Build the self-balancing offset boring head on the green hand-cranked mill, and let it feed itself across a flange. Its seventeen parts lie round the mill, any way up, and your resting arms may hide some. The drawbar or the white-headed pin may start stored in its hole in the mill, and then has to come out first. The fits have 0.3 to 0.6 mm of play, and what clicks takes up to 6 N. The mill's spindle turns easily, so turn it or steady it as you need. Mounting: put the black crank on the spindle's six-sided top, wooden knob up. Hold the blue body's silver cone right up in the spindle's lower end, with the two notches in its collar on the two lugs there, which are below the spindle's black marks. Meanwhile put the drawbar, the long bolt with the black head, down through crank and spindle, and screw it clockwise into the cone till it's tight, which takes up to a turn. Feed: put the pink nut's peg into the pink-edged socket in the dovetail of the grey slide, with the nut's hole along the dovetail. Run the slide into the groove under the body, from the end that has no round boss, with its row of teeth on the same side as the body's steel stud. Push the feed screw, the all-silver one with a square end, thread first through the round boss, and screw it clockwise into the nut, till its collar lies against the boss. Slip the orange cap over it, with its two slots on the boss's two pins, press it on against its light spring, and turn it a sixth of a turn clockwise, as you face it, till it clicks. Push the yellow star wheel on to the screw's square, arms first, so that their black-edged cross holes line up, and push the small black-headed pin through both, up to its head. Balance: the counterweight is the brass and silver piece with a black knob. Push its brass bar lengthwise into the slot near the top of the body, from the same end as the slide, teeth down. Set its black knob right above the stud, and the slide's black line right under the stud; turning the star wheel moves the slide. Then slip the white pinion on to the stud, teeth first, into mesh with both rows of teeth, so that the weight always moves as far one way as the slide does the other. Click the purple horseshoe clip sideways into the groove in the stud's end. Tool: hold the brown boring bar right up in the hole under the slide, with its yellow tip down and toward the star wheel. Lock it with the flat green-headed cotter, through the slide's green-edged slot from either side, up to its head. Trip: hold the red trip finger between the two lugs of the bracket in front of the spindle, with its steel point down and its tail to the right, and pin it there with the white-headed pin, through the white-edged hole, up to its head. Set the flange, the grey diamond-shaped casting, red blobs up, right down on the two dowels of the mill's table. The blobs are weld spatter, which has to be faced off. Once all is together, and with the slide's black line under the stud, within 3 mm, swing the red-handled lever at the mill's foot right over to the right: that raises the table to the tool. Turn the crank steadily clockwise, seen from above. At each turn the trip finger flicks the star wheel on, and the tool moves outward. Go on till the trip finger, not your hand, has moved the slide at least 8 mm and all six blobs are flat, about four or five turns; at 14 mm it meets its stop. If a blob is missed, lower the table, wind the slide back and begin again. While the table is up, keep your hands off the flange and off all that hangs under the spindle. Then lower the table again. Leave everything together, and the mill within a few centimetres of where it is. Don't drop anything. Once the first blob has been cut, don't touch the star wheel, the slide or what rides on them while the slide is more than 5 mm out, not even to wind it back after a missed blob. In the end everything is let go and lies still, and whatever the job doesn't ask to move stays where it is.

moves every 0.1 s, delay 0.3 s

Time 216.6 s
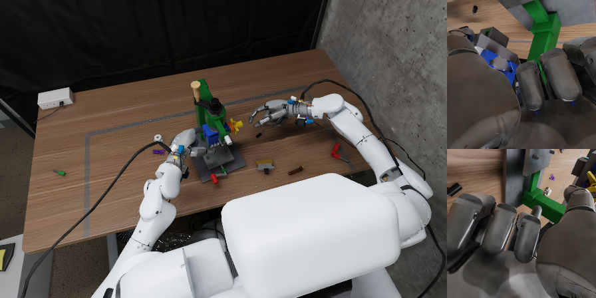C557 R526713416432549446527448419035e618675332 L484711392560576526457503590056e428689256

R509518511524483488500
R509519511524483488500
R508518511523483488500
R508518510523483488500
R508517510524483488500
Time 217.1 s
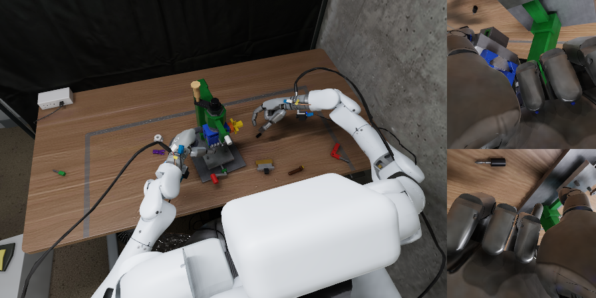C557 R531724421466585460548479415028e614671341 L484711392560576526457503590056e428689256

R508517509524483488500
R507514506518486490500
R505509504513489493500
R502504503507494497500
hold
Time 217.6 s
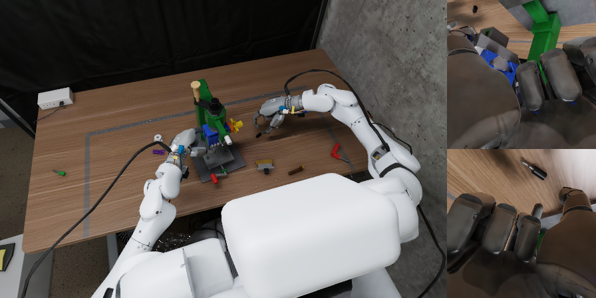C557 R535733425490599488567498425028e612668346 L484711392560576526457503590056e428689256

hold
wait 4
R498509503500501500500
R497516505
R496513503499501500500
R496511502500501500500
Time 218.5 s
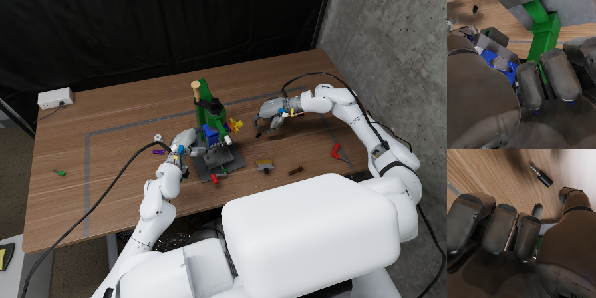C557 R536735426493600494570501429028e611668347 L484711392560576526457503590056e428689256

R496510504
R496512502500501500500
R497510502
R497506502
R498505501
